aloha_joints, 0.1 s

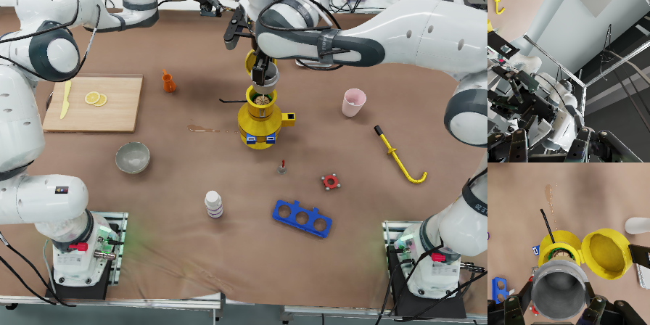R joints 39 17 16 -89 -8 105 -17, 404 -18 329, 3 -1 -100, 96 -28 3, 70. L joints 5 46 -32 -74 -74 81 -19, 543 72 465, -54 -82 18, 62 -24 75, 52. Camera -285 17 1158, 44 2 -90, 3 -100 -1
[0.092, 0.798, -0.559, -1.285, -1.297, 1.413, -0.336, 0.61, 0.673, 0.291, 0.280, -1.550, -0.134, 1.839, -0.304, 0.83]

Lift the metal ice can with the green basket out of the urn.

[0.092, 0.798, -0.559, -1.285, -1.297, 1.413, -0.336, 0.61, 0.676, 0.314, 0.285, -1.414, -0.109, 1.718, -0.324, 0.36]
